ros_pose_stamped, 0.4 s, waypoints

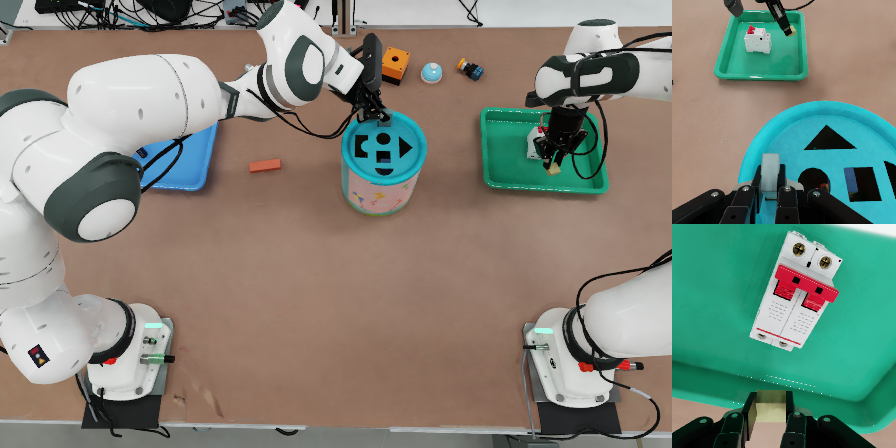R 445 -548 72, -41 -11 -91, 26 -97 0, 29. L 486 -86 229, -4 -63 -77, -100 5 1, 15. Camera -98 3 1024, 36 2 -93, 1 -100 -2
right_pose: {position: {x: 0.4453, y: -0.5485, z: 0.0721}, orientation: {x: 0.968, y: 0.126, z: -0.216, w: 0.026}}
right_gripper: {position: 0.0292}
left_pose: {position: {x: 0.4855, y: -0.0863, z: 0.2293}, orientation: {x: 0.649, y: -0.682, z: 0.228, w: 0.248}}
left_gripper: {position: 0.0154}

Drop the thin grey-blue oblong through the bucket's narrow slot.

right_pose: {position: {x: 0.4475, y: -0.5257, z: 0.1046}, orientation: {x: 0.972, y: 0.130, z: -0.190, w: 0.053}}
right_gripper: {position: 0.0000}
left_pose: {position: {x: 0.4862, y: -0.0865, z: 0.2272}, orientation: {x: 0.651, y: -0.679, z: 0.230, w: 0.249}}
left_gripper: {position: 0.0304}
